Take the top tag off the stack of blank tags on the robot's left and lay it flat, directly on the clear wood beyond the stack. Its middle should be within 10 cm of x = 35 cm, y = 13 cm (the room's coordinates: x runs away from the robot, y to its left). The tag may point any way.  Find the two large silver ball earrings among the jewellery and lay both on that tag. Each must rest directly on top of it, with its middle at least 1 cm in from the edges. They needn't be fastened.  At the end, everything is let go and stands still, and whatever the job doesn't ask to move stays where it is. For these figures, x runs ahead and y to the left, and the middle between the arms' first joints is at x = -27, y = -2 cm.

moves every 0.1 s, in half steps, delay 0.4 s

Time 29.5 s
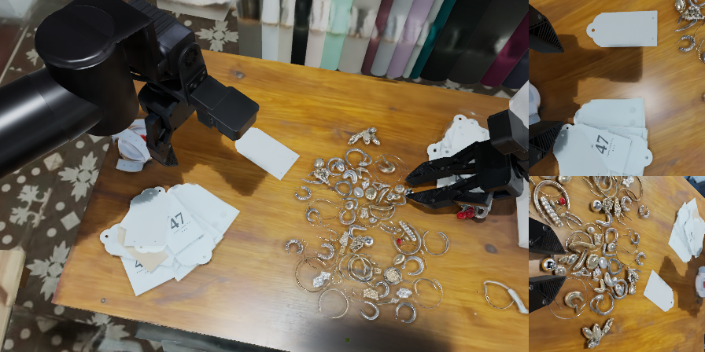C565 R558691332426567504505500600024e613619248 L468673345500600499441500419078e411598280

hold
hold
R498500501501500502482
R498500501501500502482
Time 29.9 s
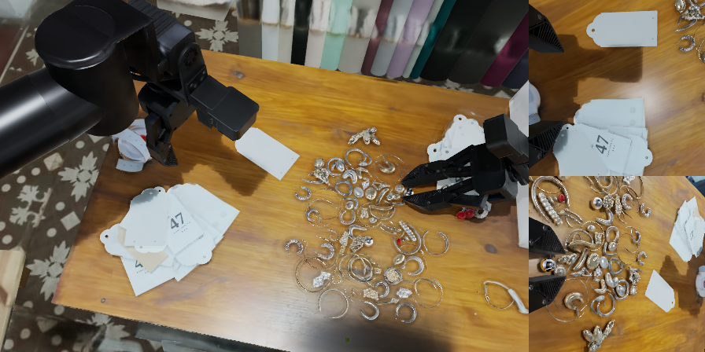C565 R557693332425566504506500600024e612620249 L468673345500600499441500419078e411598280

R499500498500500500487
R499500498500500500493
R502500499500500500493
R502500499500500500493
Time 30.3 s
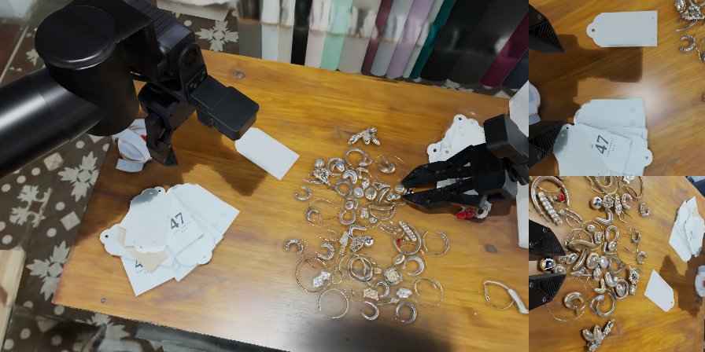C565 R557693332425566505506500600017e612620249 L468673345500600499441500419078e411598280

hold
hold
hold
hold
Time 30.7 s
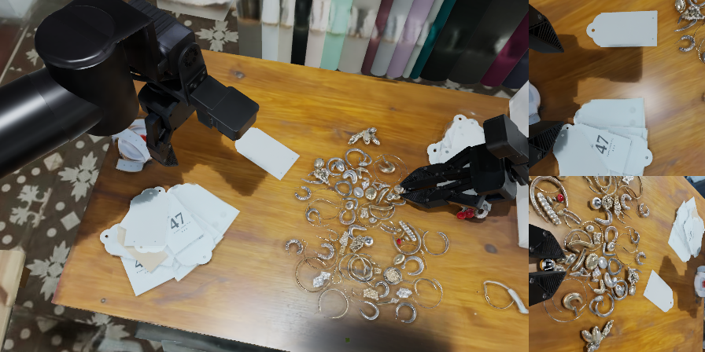C565 R557693332425566505506500600014e612620249 L468673345500600499441500419078e411598280

R491478504
R479454507
R455450518502502499490
R441460526502506499490
R430466524500506500490
R454478514
R452486514502502499490
R441494521499506498490
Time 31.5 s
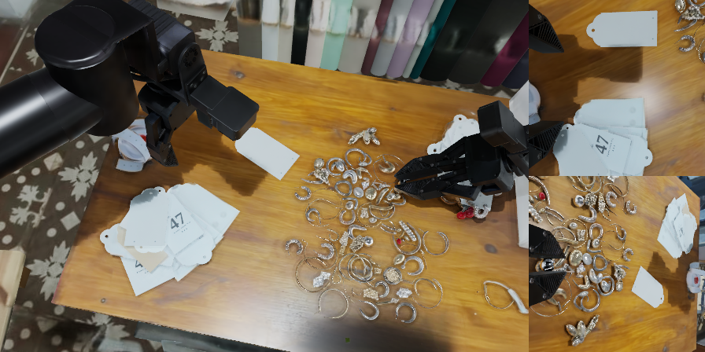C565 R551686335426567506509500600014e613618249 L468673345500600499441500419078e411598280

R421488522502504499490
R446490514
R450494513500502500490
R440498522499506498490
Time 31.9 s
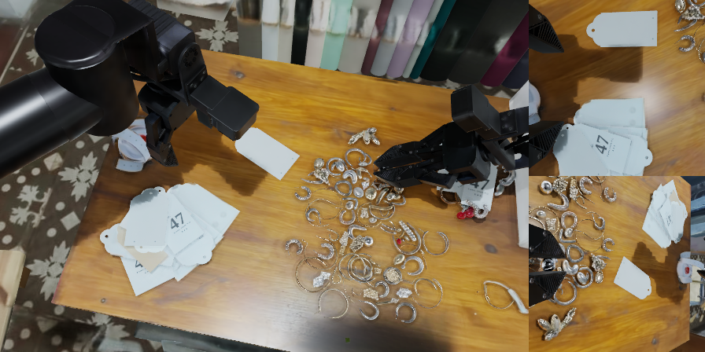C565 R540683339427567509513501599014e611618252 L468673345500600499441500419078e411598280

R424496524500506500490e453516525
R448496515e466514513
R449496517501504502490
R442504523499508498490
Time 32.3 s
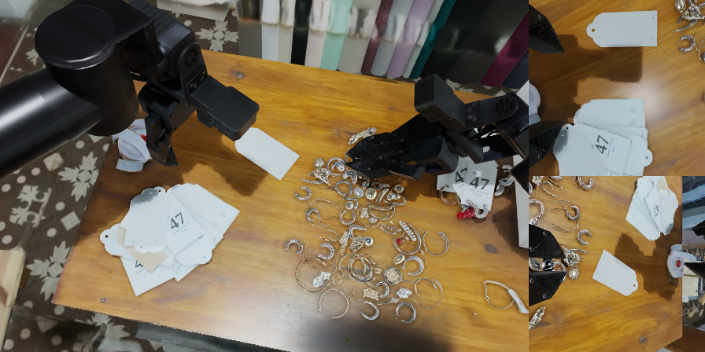C565 R529682343427568512517500599014e606620255 L468673345500600499441500419078e411598280

R424500524500506500490
R448500515
R453506516499504498490
R444512523501508496490
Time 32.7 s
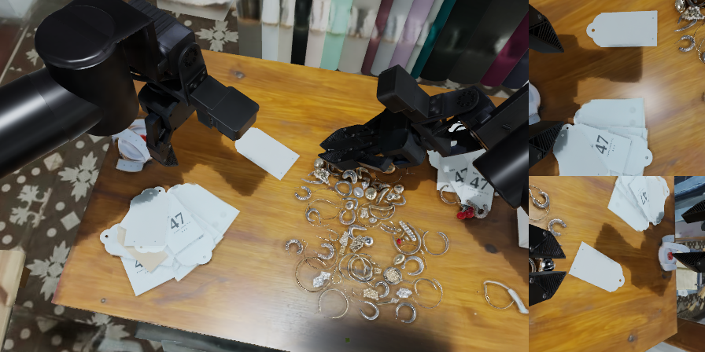C565 R518682347428568515521500598014e598622259 L468673345500600499441500419078e411598280

R425508521500506500490
R450506515
R464514513
R467518515501502498490
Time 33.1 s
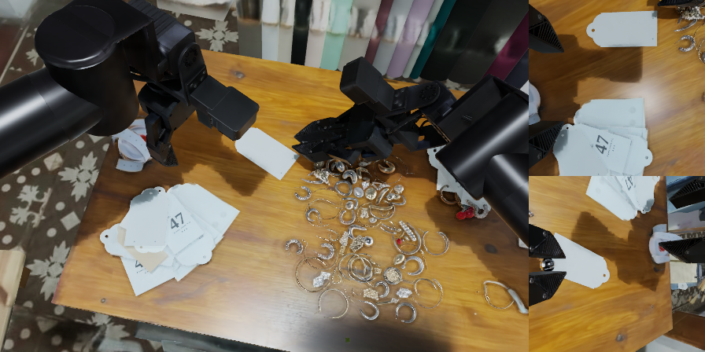C565 R507683351429569518525500597014e590622263 L468673345500600499441500419078e411598280

R461518510
R467514509
R475512508
R485506506
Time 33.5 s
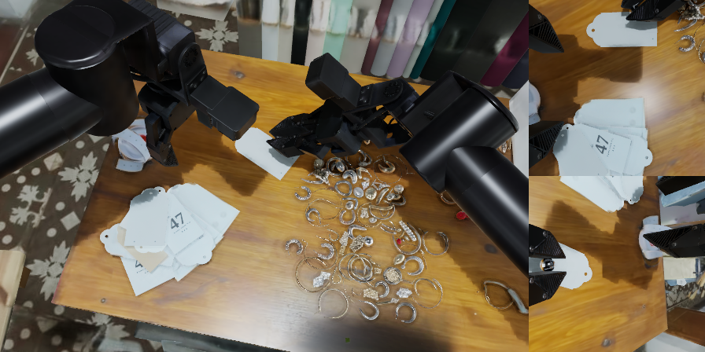C565 R498686354430569519527500596014e581622266 L468673345500600499441500419078e411598280

R491506504
R493510504e494490508
R490512503e492488508
R492512502
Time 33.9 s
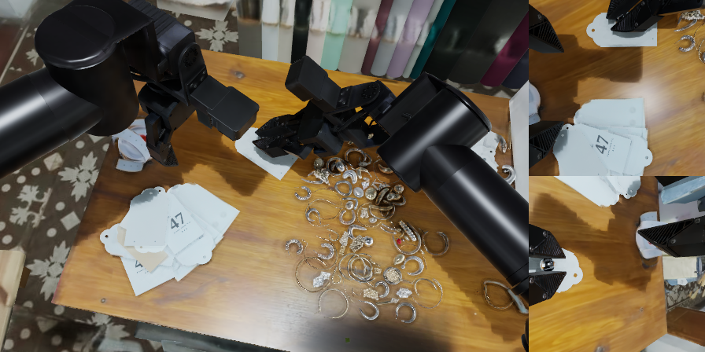C565 R494688355430569519527500596014e576622267 L468673345500600499441500419078e411598280

R490512503
R490510503
R494504502
hold
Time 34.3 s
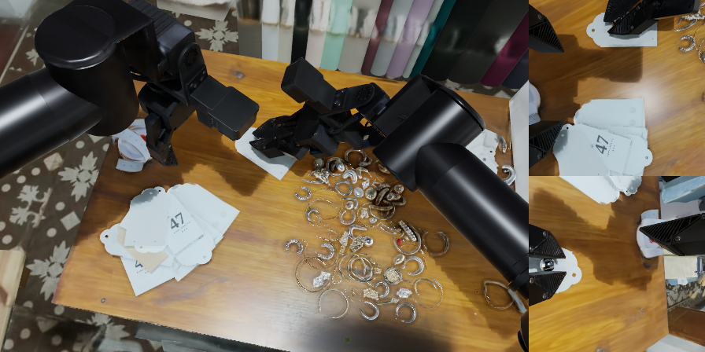C565 R493690356430569520527500596014e574621269 L468673345500600499441500419078e411598280

hold
hold
hold
hold
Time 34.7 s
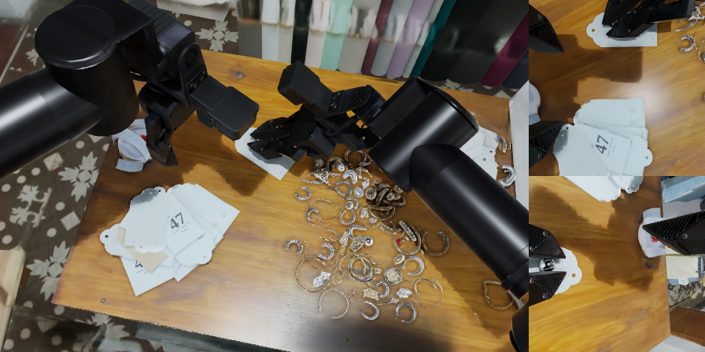C565 R492692356430569520527500596014e572621269 L468673345500600499441500419078e411598280

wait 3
R500500500500500500514
R500500500500500500512
R500500500500500500510
hold
hold
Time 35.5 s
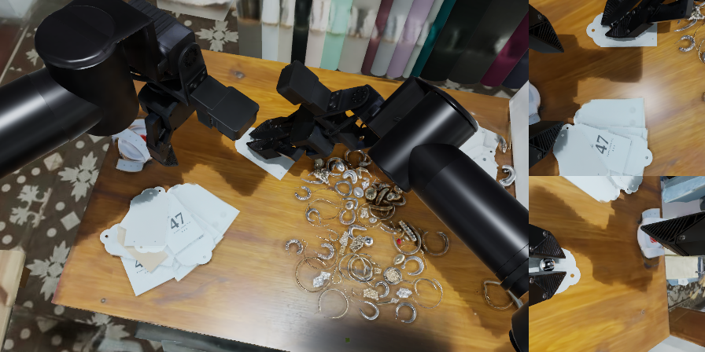C565 R491692356430569520527500596015e572621269 L468673345500600499441500419078e411598280

hold
hold
R514480492
R527462483
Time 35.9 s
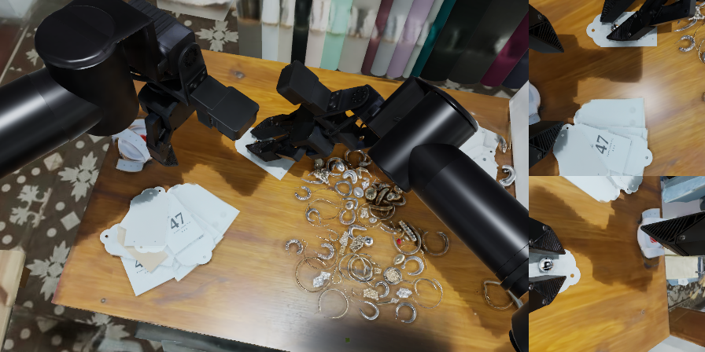C565 R491692356430569520527500596025e573621269 L468673345500600499441500419078e411598280

R544460470
R552468460
R554476455498502501500
R554482455500504500500
R553486451
R556492446499504502500
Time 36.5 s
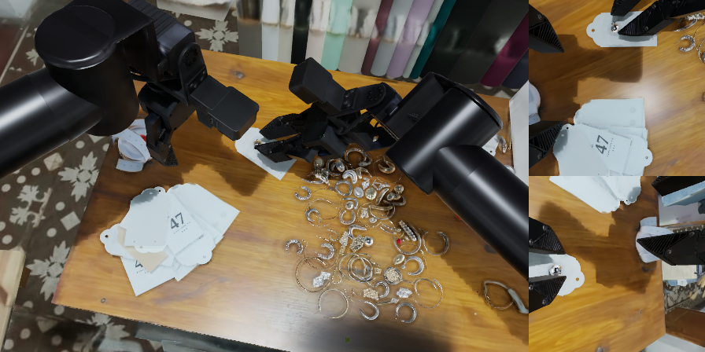C565 R497685351430569519526499596025e583621266 L468673345500600499441500419078e411598280

R537496468
R537500468
R545498457500502500500
R561502449
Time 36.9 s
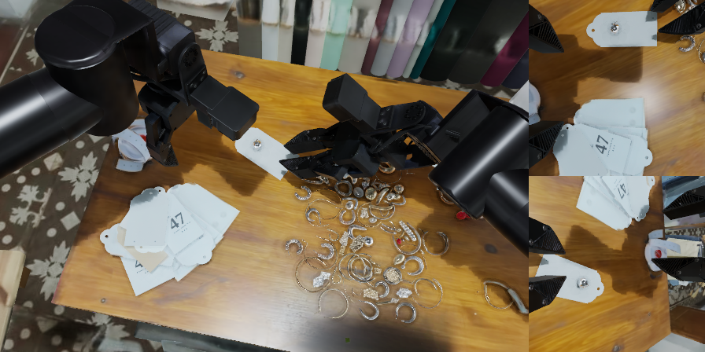C565 R509681341430569521528499596025e599623258 L468673345500600499441500419078e411598280

R537500466
R537502468500504500500
R545502457
R561508447498504501500
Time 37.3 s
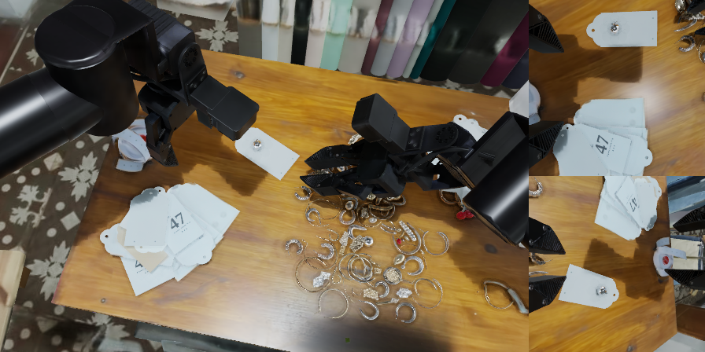C565 R516681334431569522529499596025e607623251 L468673345500600499441500419078e411598280

R537504466
R535504466
R543504458501502502500
R556510454500504500500
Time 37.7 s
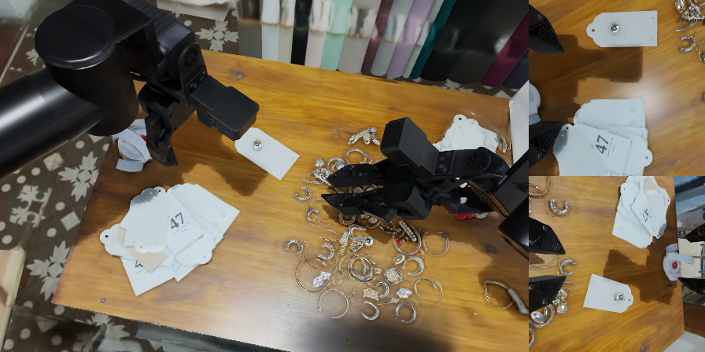C565 R525681325431569523531499595025e616621242 L468673345500600499441500419078e411598280

R539508465
R528508472498502501500
R525508475
R527510476
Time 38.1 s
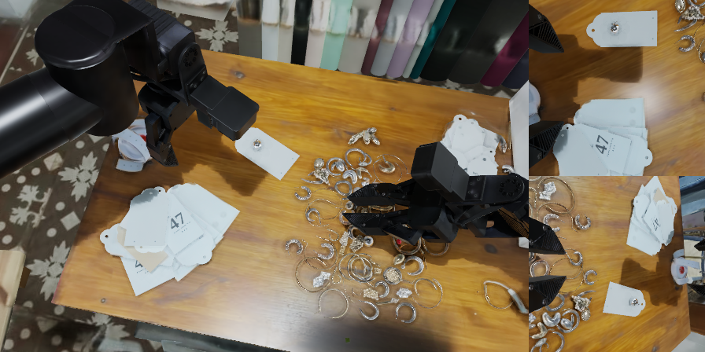C565 R534682318431568524533499594025e623619234 L468673345500600499441500419078e411598280

R522508482500502500500
R519506485
R513504488
R512504491
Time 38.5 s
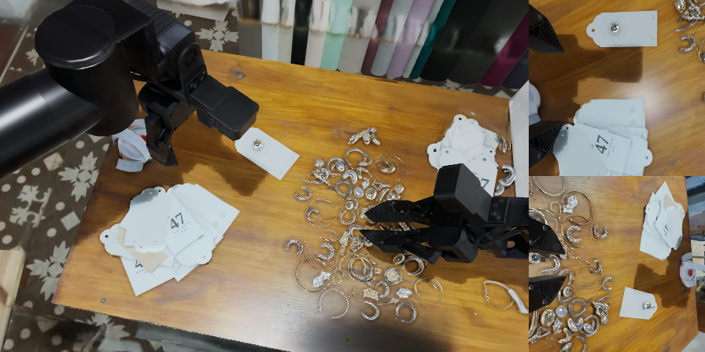C565 R538684313431569524533500594025e627616228 L468673345500600499441500419078e411598280

R512502491
R513502488500502500500
R512502491e504500483
R507502494e501504487
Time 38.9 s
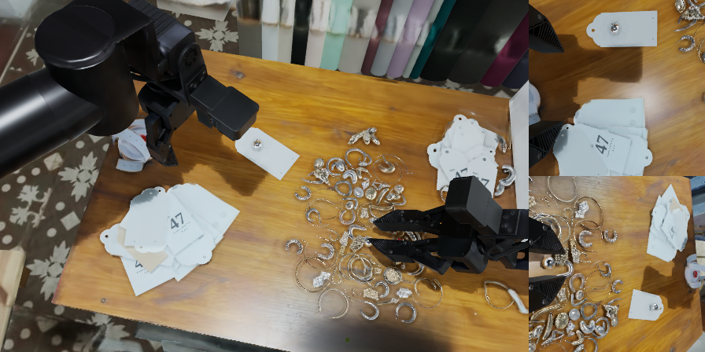C565 R541685310432569525534500594025e629615225 L468673345500600499441500419078e411598280

R503502497
hold
hold
hold
